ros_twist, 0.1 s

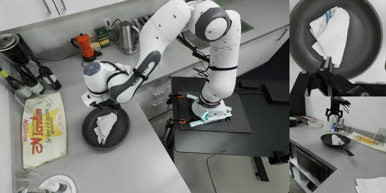R 582 125 452, 0 0 -100, -100 9 0, 85. Camera 359 527 1218, 3 -56 -83, -100 -5 0

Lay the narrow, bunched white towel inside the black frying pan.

finished: true
